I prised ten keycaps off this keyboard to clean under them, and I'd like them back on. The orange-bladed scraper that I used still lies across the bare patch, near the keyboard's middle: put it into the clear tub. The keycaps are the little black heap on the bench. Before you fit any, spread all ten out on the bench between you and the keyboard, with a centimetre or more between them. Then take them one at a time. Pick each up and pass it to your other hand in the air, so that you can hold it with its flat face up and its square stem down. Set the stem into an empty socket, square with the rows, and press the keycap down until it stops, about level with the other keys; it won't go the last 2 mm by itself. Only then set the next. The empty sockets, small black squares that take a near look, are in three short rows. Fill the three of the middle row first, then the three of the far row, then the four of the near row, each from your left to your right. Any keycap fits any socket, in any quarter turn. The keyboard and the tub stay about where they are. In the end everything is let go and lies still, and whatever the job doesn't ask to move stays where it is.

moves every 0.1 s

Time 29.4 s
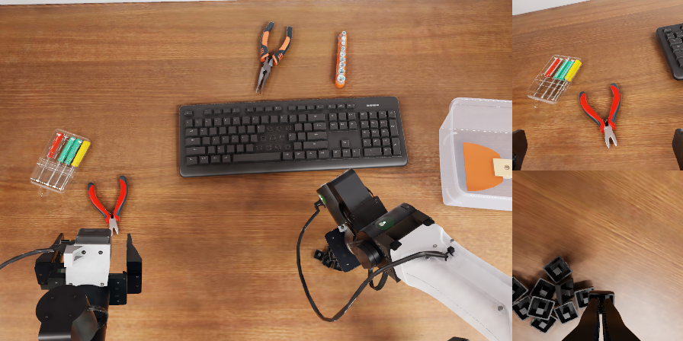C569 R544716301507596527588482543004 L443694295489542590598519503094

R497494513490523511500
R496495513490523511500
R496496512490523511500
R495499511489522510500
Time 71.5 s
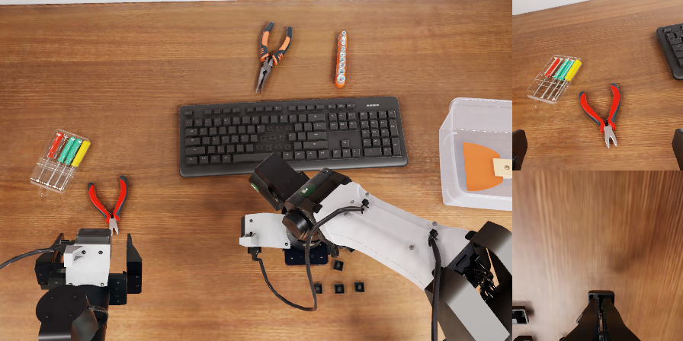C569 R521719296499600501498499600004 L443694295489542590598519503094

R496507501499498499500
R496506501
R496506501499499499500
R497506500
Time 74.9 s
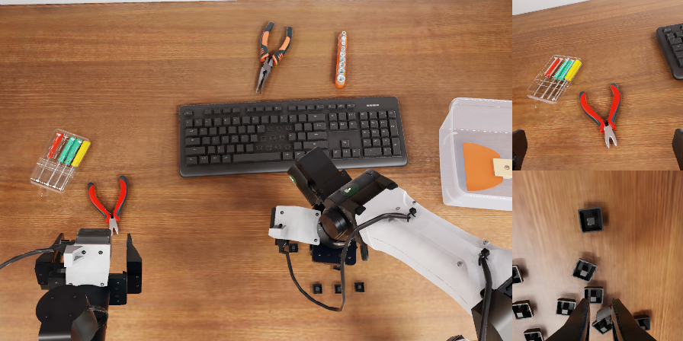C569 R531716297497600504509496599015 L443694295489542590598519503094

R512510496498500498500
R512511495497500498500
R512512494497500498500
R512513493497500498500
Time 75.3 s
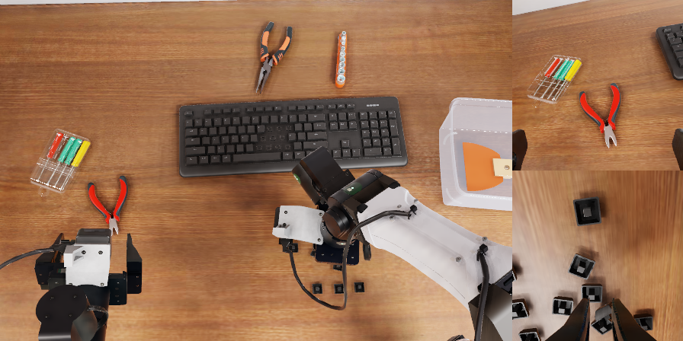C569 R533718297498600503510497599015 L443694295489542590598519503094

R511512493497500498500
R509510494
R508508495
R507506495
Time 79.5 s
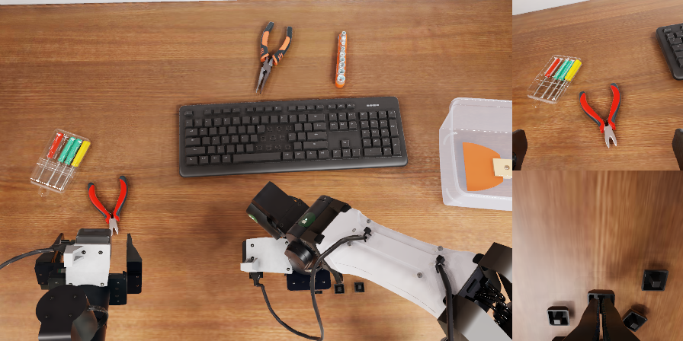C569 R521721287501600500497500600004 L443694295489542590598519503094

R494505502500500500500
R494504502500500500500
R494504503
R493503504500499501500
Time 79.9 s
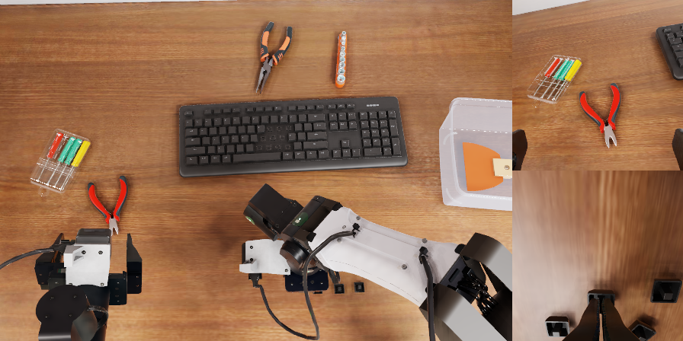C569 R522724286503600498498502600004 L443694295489542590598519503094

R493500504
R494498503
R495498502
R495498502
R495498502
R495498502
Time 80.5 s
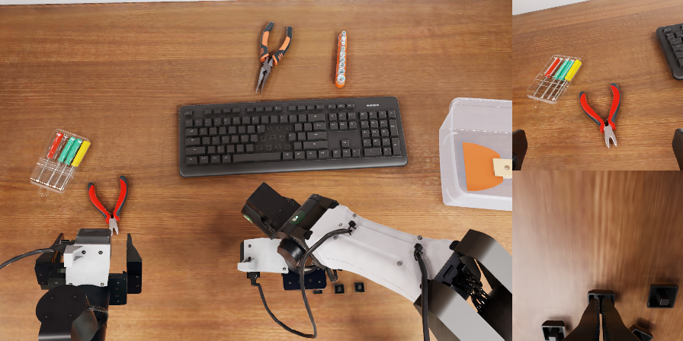C569 R521724287503600498498502600004 L443694295489542590598519503094

R496498501
R496498501
R497498501
R497499501
R498499500
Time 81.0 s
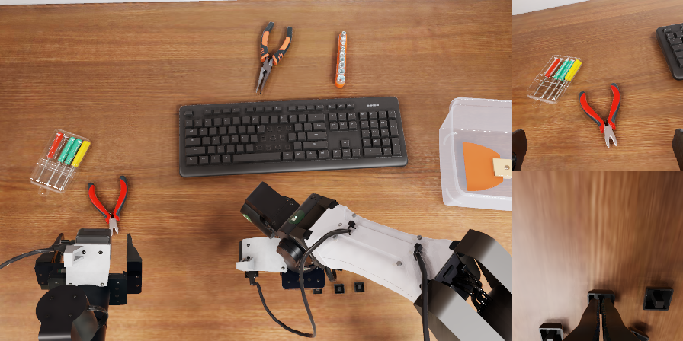C569 R520724287503600499497501600004 L443694295489542590598519503094

hold
hold
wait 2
R500499500500500501512
R500499500500500501512
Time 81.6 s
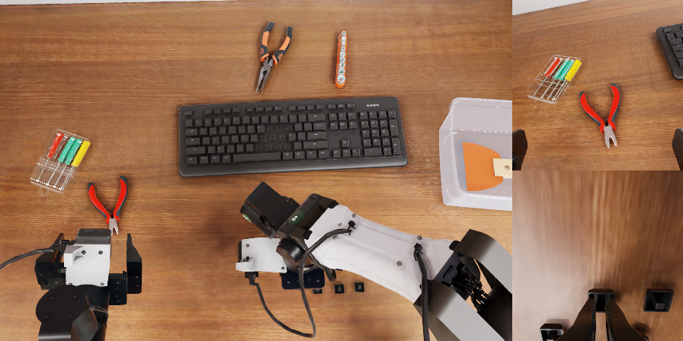C569 R520724287502600498497502600008 L443694295489542590598519503094

R500500500500500500507
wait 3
R494491506503500503500
R488483511505501506500
R490474511505501506500
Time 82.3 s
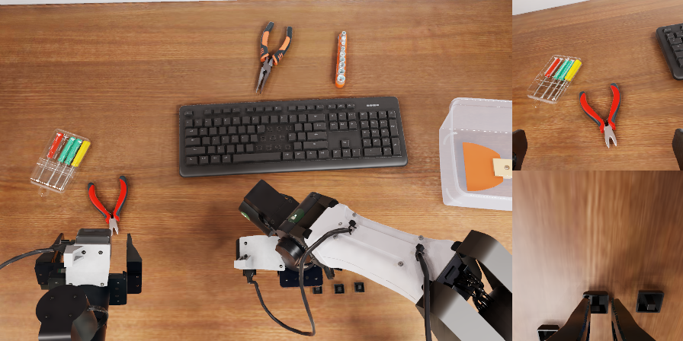C569 R518722289500600500496500600015 L443694295489542590598519503094

R496468509504501504500
R505475506502509503500
R510484506501516502500
R516492506500522501500
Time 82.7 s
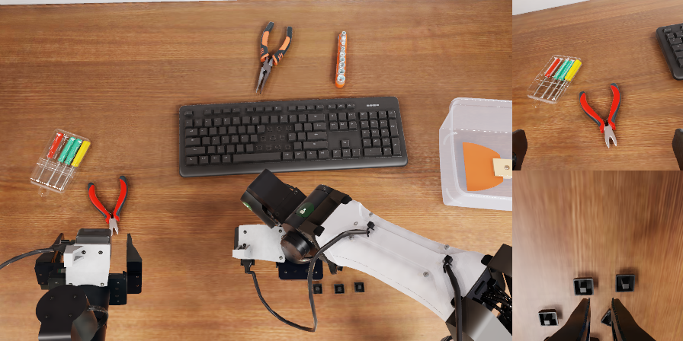C569 R518715291496600504503497600015 L443694295489542590598519503094

R520496506499526501500
R523498506499527501500
R526500503498528500500
R527502500498527499500
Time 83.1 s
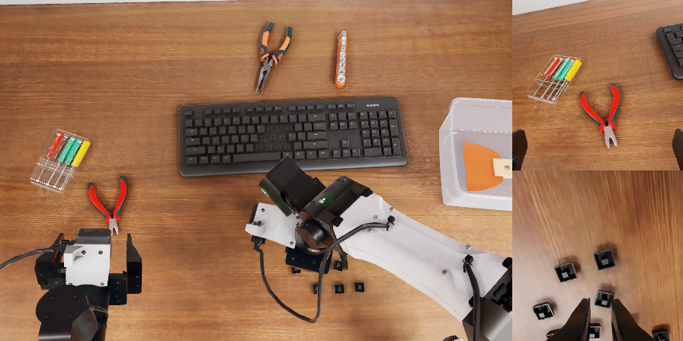C569 R523714294495600505528496596015 L443694295489542590598519503094

R526502500498527500500
R526502500498528500500
R526502501498528500500
R526503501498528500500
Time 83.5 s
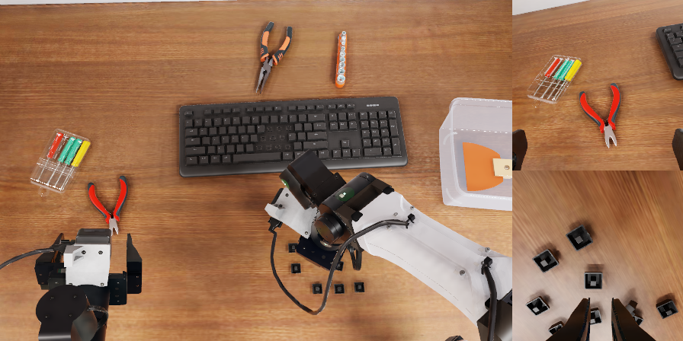C569 R529714296496600506551497586015 L443694295489542590598519503094

R526503501498528500500
R525503501498528500500
R525502501498527500500
R524503501498527500500
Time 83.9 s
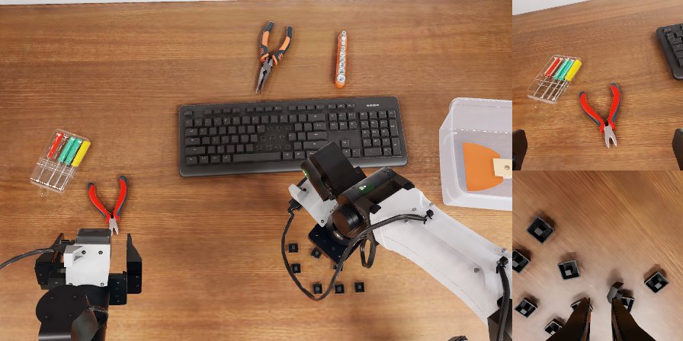C569 R535714299496600506572499569015 L443694295489542590598519503094

R522503500498525500500
R517504497498520500500
R514506496497515499500
R511508495497511499500
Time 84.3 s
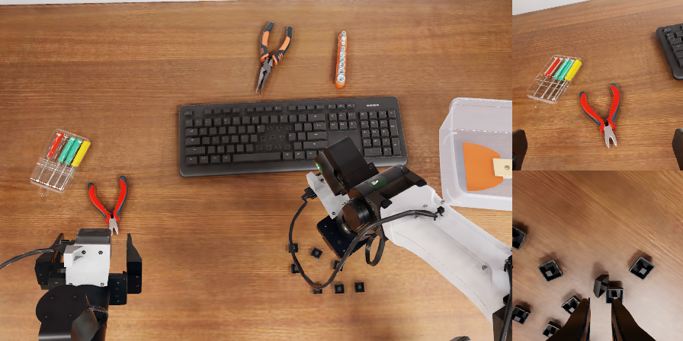C569 R539714300497600506583499556015 L443694295489542590598519503094

R511511495496509498500
R511513495496507498500
R511516495495507497500
R511514494495506497500
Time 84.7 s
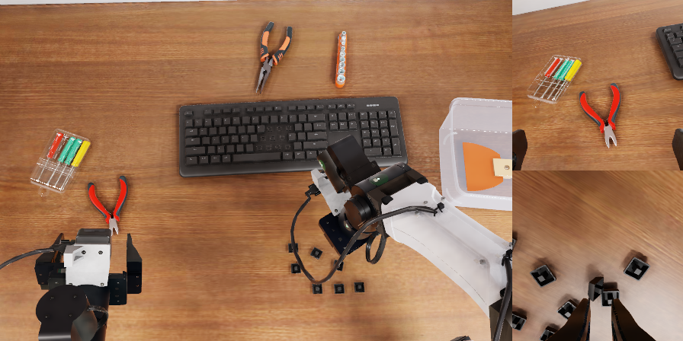C569 R540715301497600505585500552015 L443694295489542590598519503094

R510512493495505497500
R508509493497504498500
R507508493497503498500
R508508493497503498500
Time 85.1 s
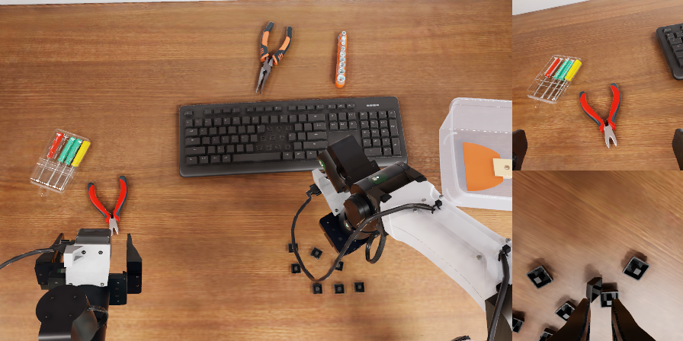C569 R540716301498600504586500551015 L443694295489542590598519503094

R508508493497503498500
R506507494497503498500
R504504497
R502502499
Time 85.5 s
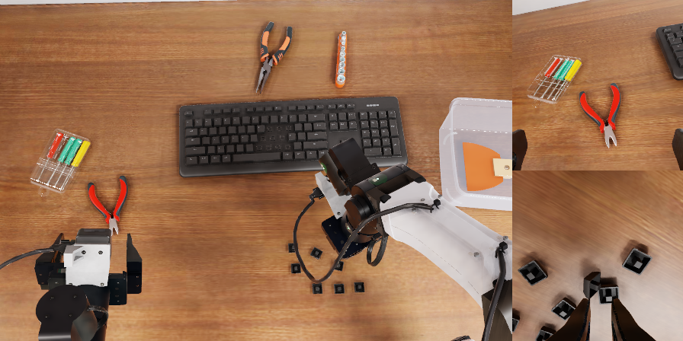C569 R541718300499600502587500549015 L443694295489542590598519503094

R502501499
hold
hold
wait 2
R501503500500502500486
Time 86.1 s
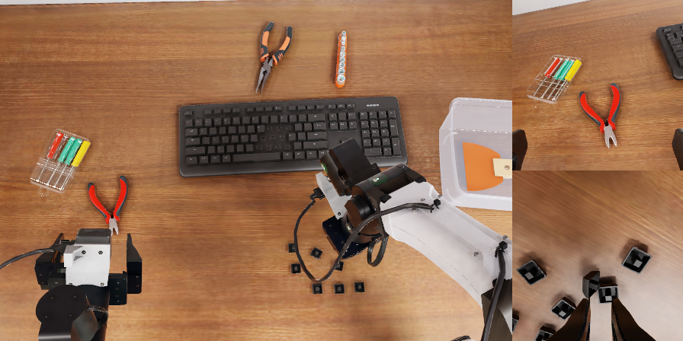C569 R542718299499600501588500548015 L443694295489542590598519503094

R501506501499504500486
R501508501499505500500
R500508502499506500500
R500509502499505499500
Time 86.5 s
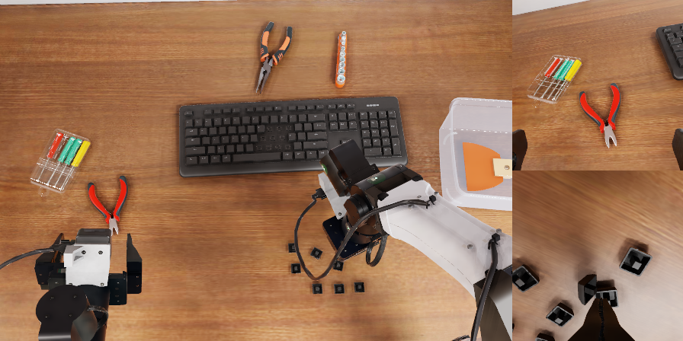C569 R542720299500600500590500544000 L443694295489542590598519503094

R500511502498503499500
R497508500
R494504499
R491500499
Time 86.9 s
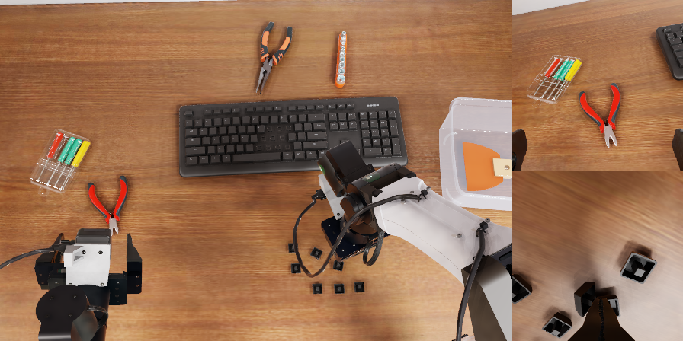C569 R543723299501600497591500541000 L443694295489542590598519503094

R490500498
R489500497
R488500497
R490494498503500501514
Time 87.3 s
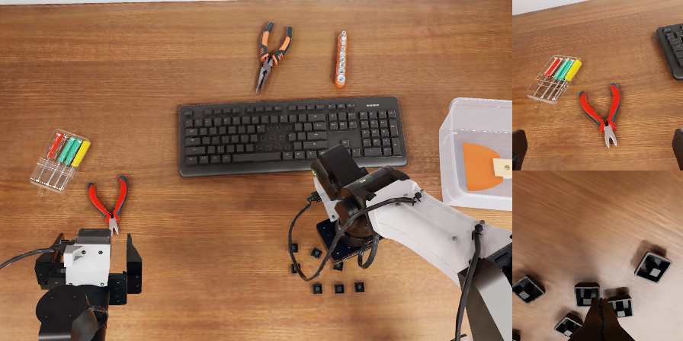C569 R540723298501600497591500541002 L443694295489542590598519503094

R492489500505500503513
R495489501505499503509
R495489503505499503500
R494492503503499502500
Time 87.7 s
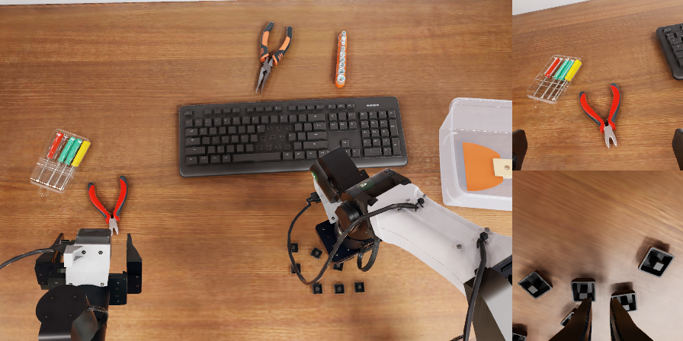C569 R540722297500600499592500540013 L443694295489542590598519503094

R495494502503499502500
R495494502503499502500
R495494502503498501500
R495495502502499501500
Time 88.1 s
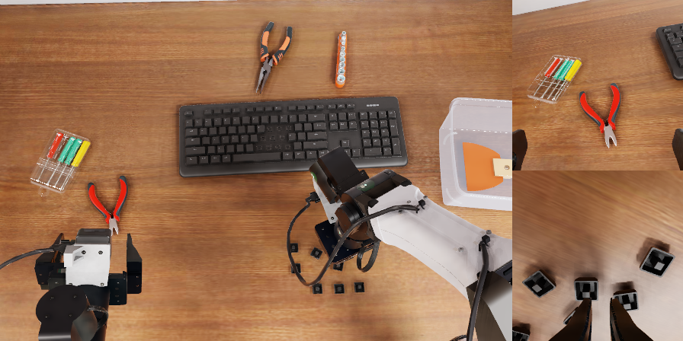C569 R539721298500600500591500541013 L443694295489542590598519503094

R497496502
R498497502
R498497502
R498498502
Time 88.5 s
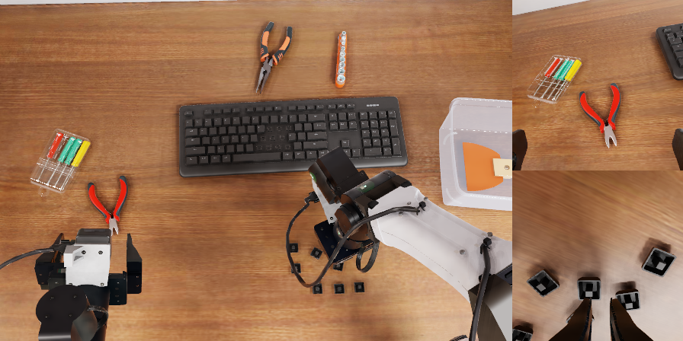C569 R539721298499600501591500541013 L443694295489542590598519503094

R499499502
R499499502
R499499502
R499499502
R499499502
R499499502
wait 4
R499503498499499500500
R497506497
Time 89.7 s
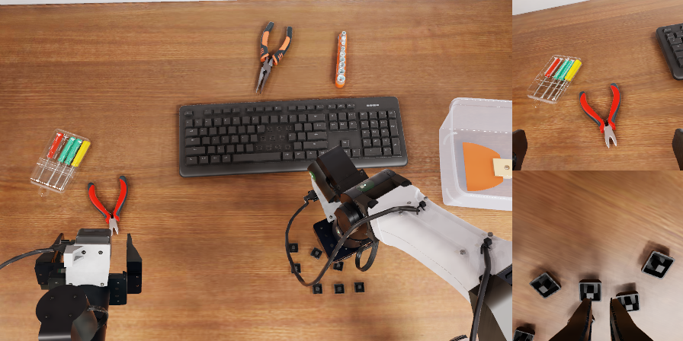C569 R538720298499600501591500541013 L443694295489542590598519503094

R496508496498498499500
R496509496498498498500
R498511496497499498500
R499512498
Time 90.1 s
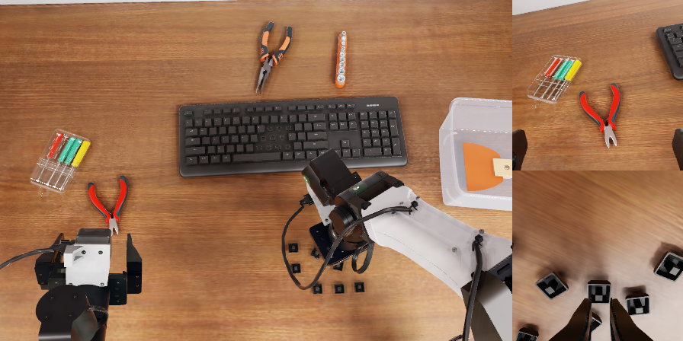C569 R537722297500600500590500543013 L443694295489542590598519503094

R500511499
R500509498
R501507497
R502507497
R502507497
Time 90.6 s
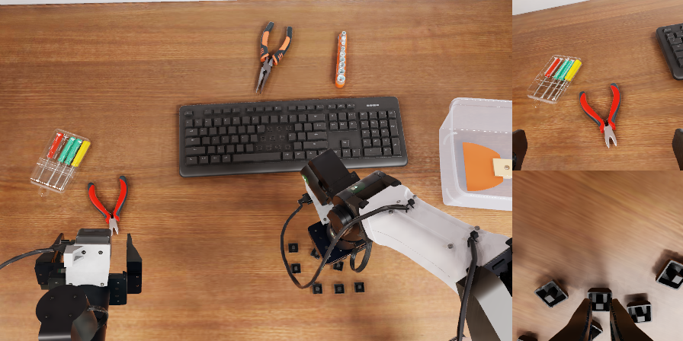C569 R537723298500600500590500543013 L443694295489542590598519503094

R502506497
R502505497
R502504497
R502503497
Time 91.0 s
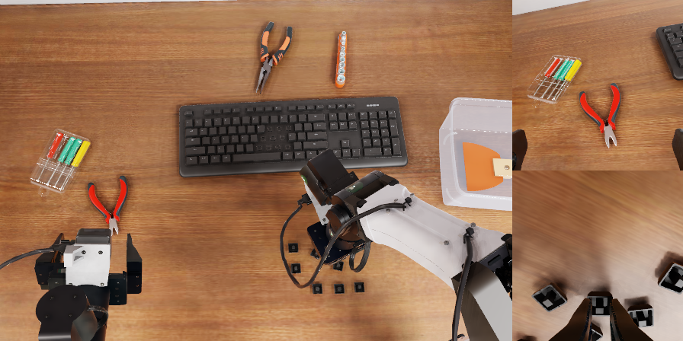C569 R537724298500600500590500543013 L443694295489542590598519503094

R502502497
R502502497
R502502497
R501502497
hold
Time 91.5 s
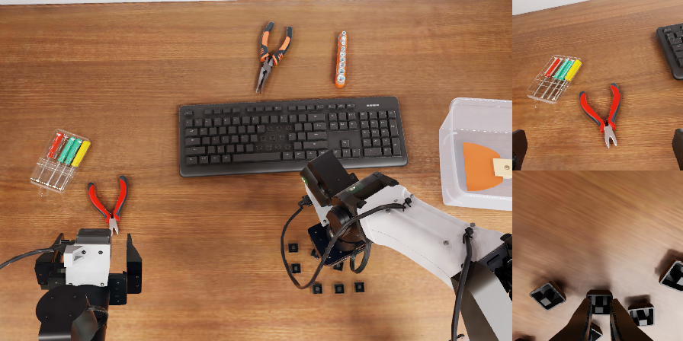C569 R537724297500600499590500543013 L443694295489542590598519503094

hold
hold
R500500499499500499493
R500500499499500499493
R500500500
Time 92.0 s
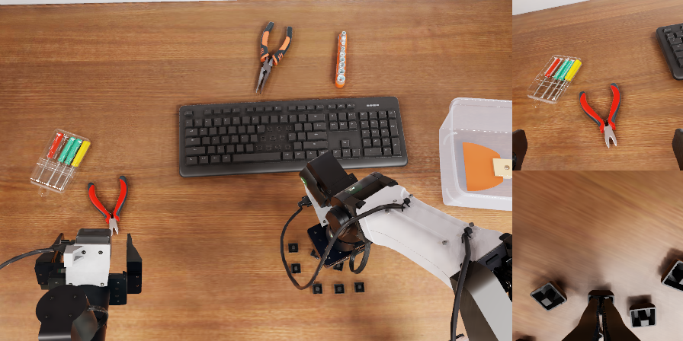C569 R537724297501600499590500543004 L443694295489542590598519503094

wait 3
R495492508503500502500
R490484515507500504500
R493475515507501504500
R498466513506502504500
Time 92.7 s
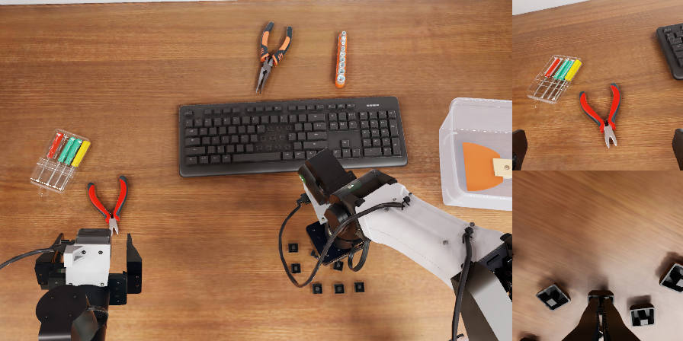C569 R536723298500600499590500543004 L443694295489542590598519503094

R511469510506510504500
R521475510508517505500
R533484507507523504500
R539491500504525503500
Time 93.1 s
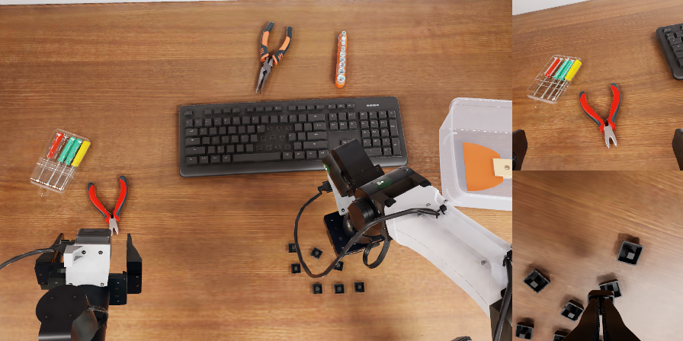C569 R543716300498600504596501527004 L443694295489542590598519503094

R528495498503518502500
R523498498502516502500
R522501498501515501500
R521502499502514501500
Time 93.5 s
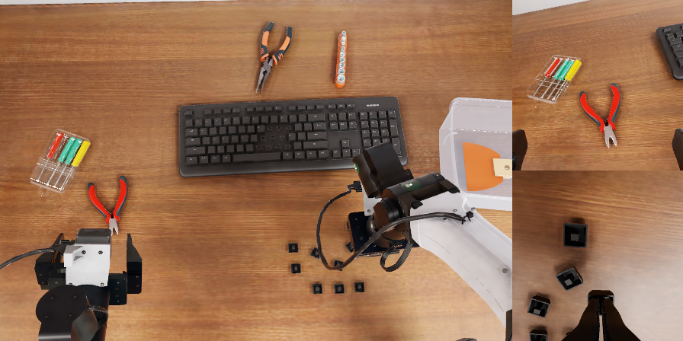C569 R551717298499600503599501512004 L443694295489542590598519503094

R513504501501509501500
R507506503501505500500
R504507503500503500500
R504509500498502499500
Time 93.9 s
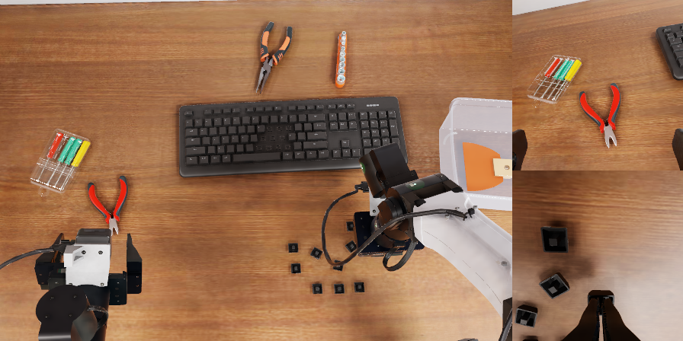C569 R553720298500600501600500505004 L443694295489542590598519503094

R504509500
R503508501499501500500
R504508501499501500500
R504507501499501500500
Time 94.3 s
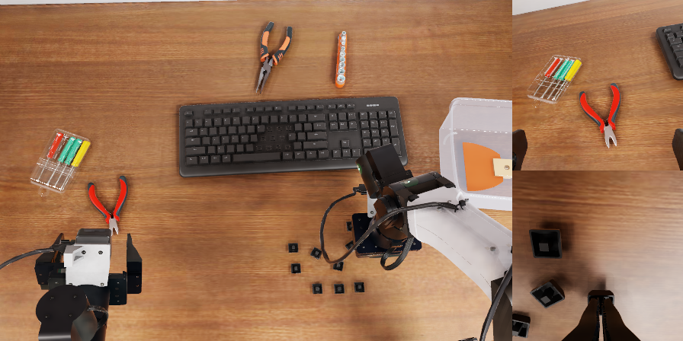C569 R554723298501600498600500505004 L443694295489542590598519503094

R504504502
R503501502
R503499502
R503499502
R503499502
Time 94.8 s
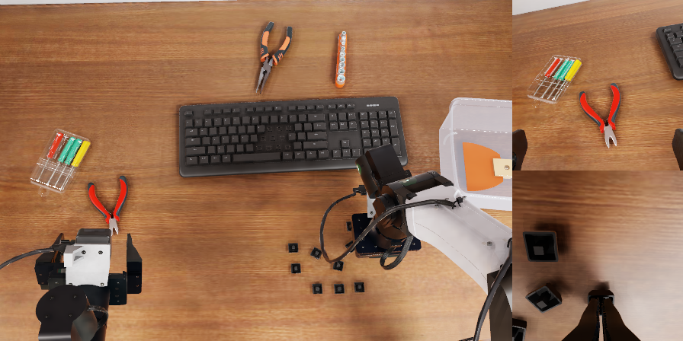C569 R554724298501600497600499505004 L443694295489542590598519503094

R503499502
R502499501
hold
R500498501
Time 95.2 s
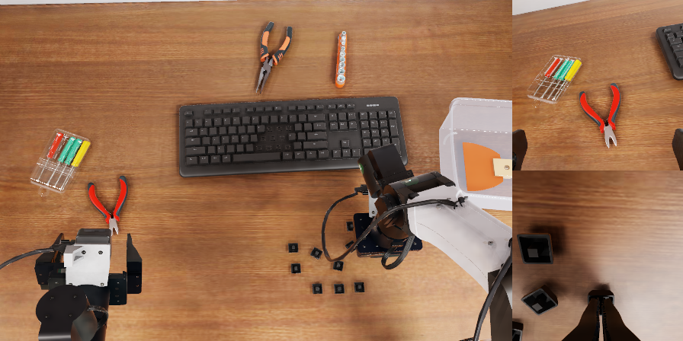C569 R554724298501600497600499504004 L443694295489542590598519503094

R500498501
R500498501
R500498501
R500498501
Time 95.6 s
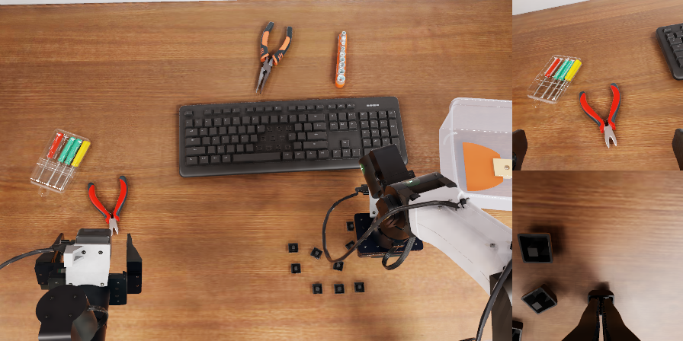C569 R555724298501600498600500504004 L443694295489542590598519503094

hold
hold
hold
hold
R500500500500501500512
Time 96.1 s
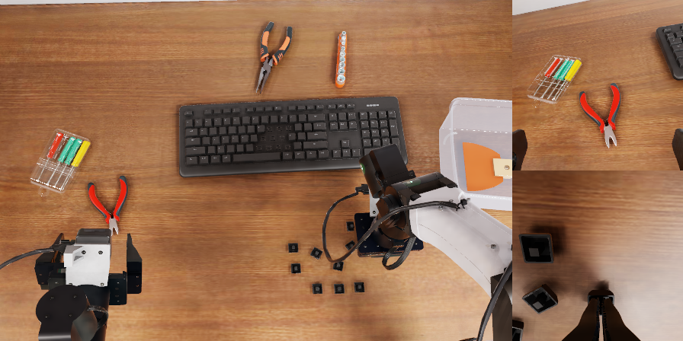C569 R555724298500600499600500504006 L443694295489542590598519503094

R500500500499501500512
R500500500499500500507
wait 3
R497493509503500501500
R494486517507500502500
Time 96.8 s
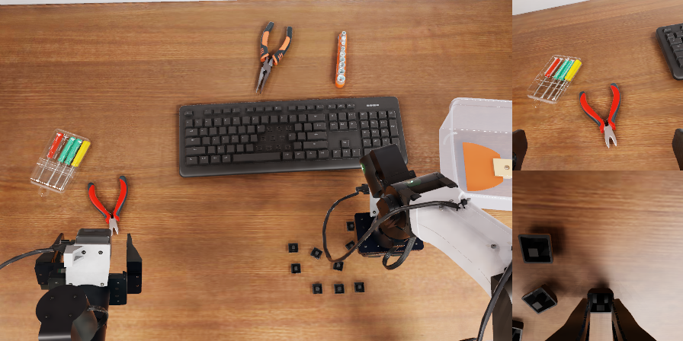C569 R555723299500600499600500504015 L443694295489542590598519503094

R491476517507500502512
R489469513506500502512
R476475507505501502506
R462485503504501502500
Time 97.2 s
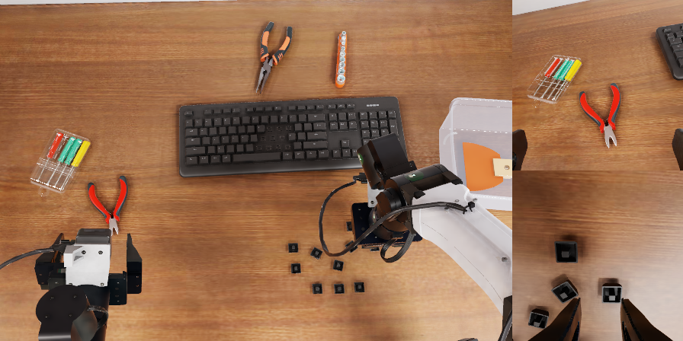C569 R550717301499600504600501506026 L443694295489542590598519503094

R458492499502502502500
R458495498501503502500
R457499496499504502500
R458500495499504501500
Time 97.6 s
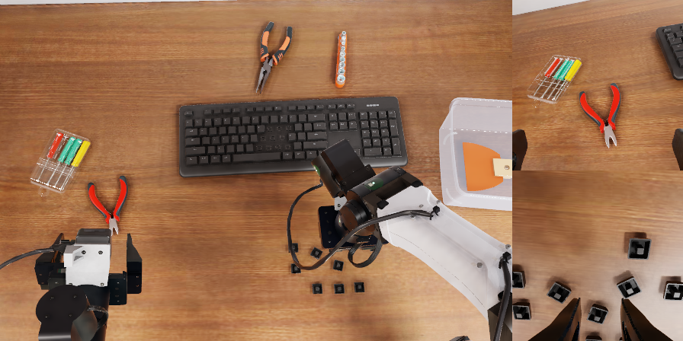C569 R538715300497600505600503507027 L443694295489542590598519503094

R459500496499505501500
R462499497500505501500
R467500498500504502500
R472500497500504501500
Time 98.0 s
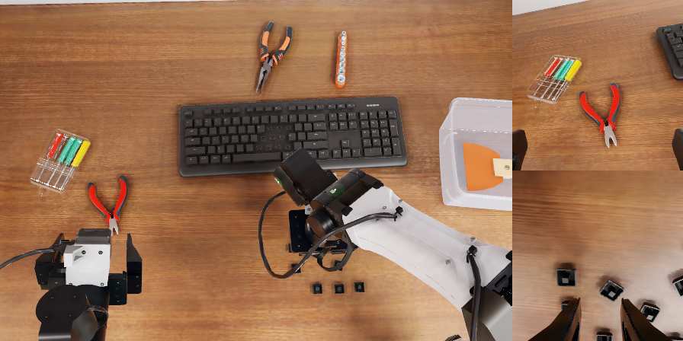C569 R526715298496600505600504506027 L443694295489542590598519503094

R478500498499503501500
R483504500499503500500
R488508500498502499500
R490510499
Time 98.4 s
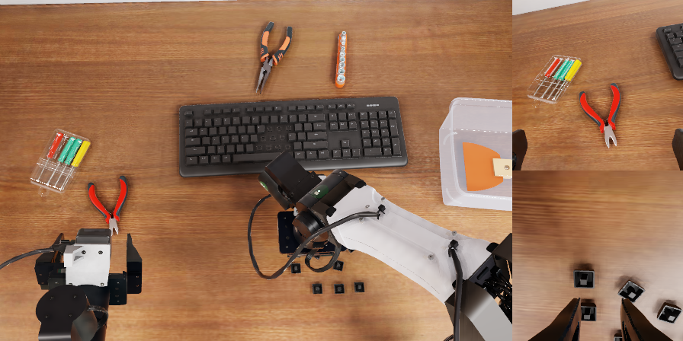C569 R523717298497600503600503504027 L443694295489542590598519503094

R489509500498501499500
R488507502
R488508502499500500500
R488508501
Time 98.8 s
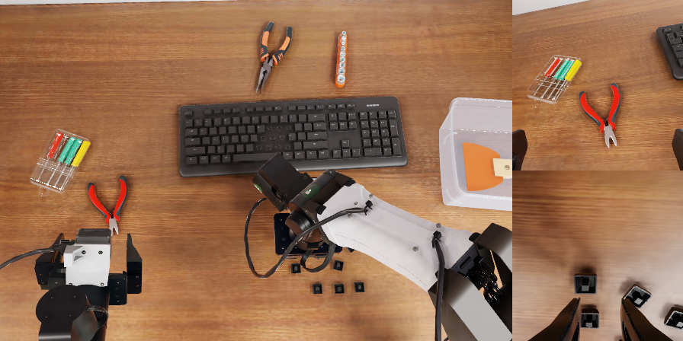C569 R522720297499600501600501503027 L443694295489542590598519503094

R489506502
R491503502
R492501502
R492501502
R492501502
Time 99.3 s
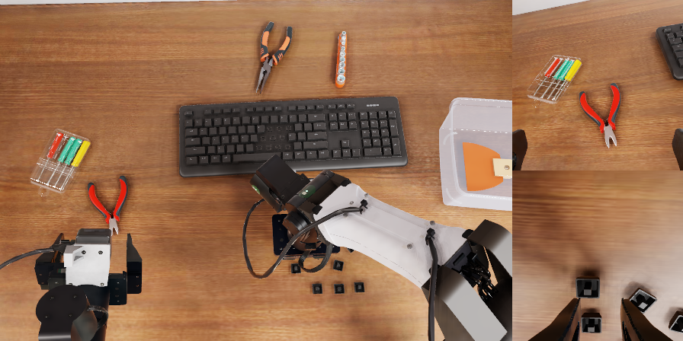C569 R521721297499600501600501503027 L443694295489542590598519503094

R492501502
R493500501
R496500501
R498500501
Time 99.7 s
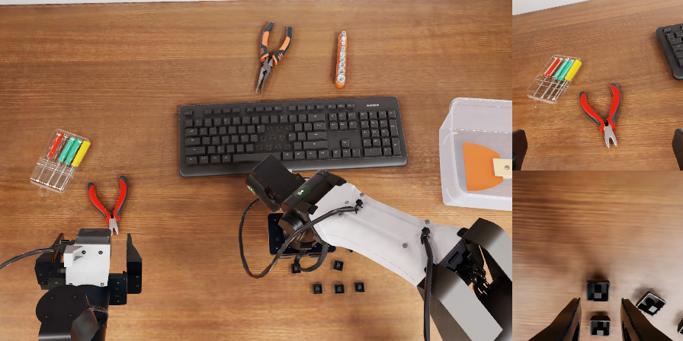C569 R520721298498600501600502503027 L443694295489542590598519503094

hold
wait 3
R499503500499500499500
R499506500
R499509499499500498500
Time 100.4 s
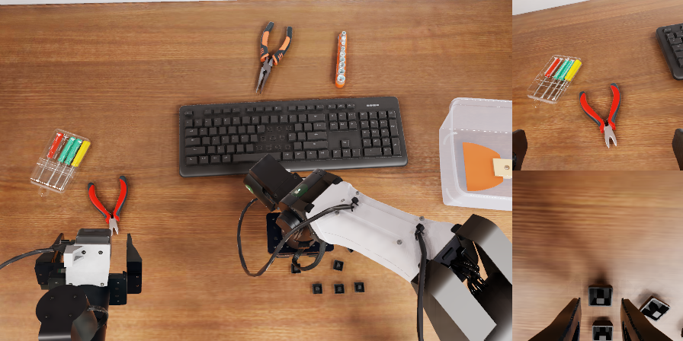C569 R519722298499600501600501503027 L443694295489542590598519503094

R500507498
R501507498
R501508499499500498500
R502508498
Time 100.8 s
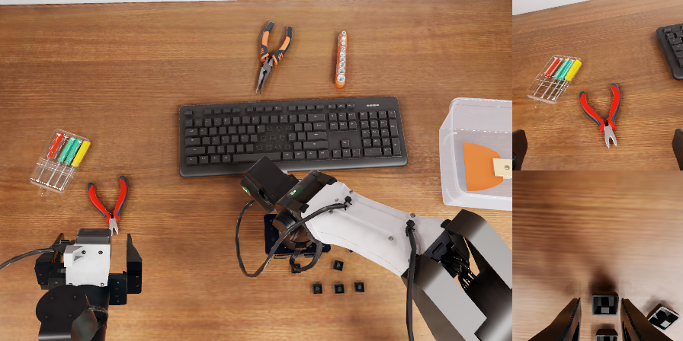C569 R518724298499600500600501503027 L443694295489542590598519503094

R503506497
R501502499
hold
hold
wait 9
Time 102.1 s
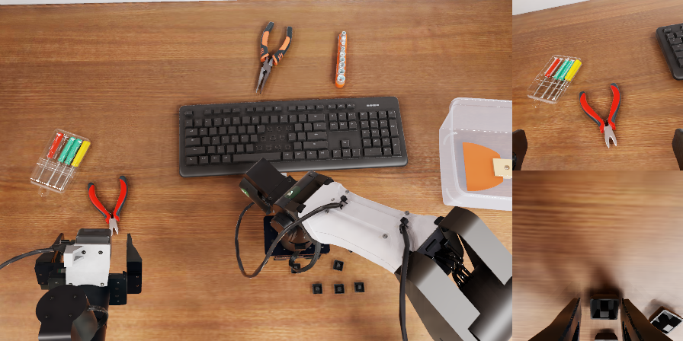C569 R518725298501600499600499503027 L443694295489542590598519503094

R502500500500500500486 L509496505501503493460
R501500500499500500486 L518492510502506485460
R501500499499500500492 L526489514502509479460
L531487514503510475471
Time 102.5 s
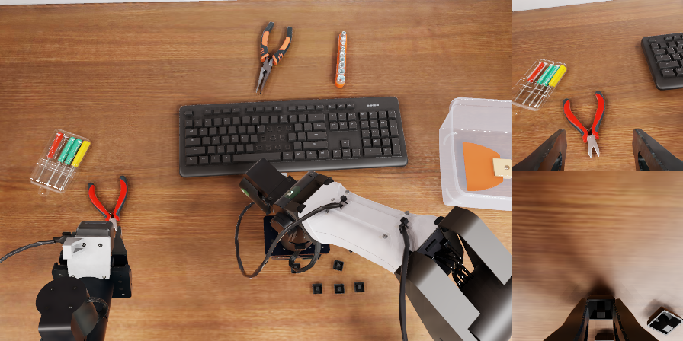C569 R518725298501600499600499503016 L447693299498542591600507499037

L532483513504511473483
L534480513504512472500
R495492505502500503506 L535481511502513472500
R489483511505500505500 L534482510500513473500
